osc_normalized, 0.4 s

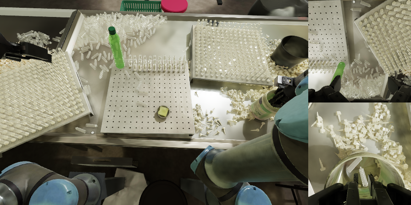R 408 -567 103, 0 0 -100, 94 -34 0, 21. L 380 357 411, 48 -2 -88, 1 100 -2, 88. Camera 86 2 747, 43 1 -90, 3 -100 1

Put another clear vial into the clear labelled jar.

[-0.002, 0.007, 0.438, 0.000, 0.000, 0.000, 0.52, 0.000, 0.000, 0.000, 0.000, 0.000, 0.000, -1.00]
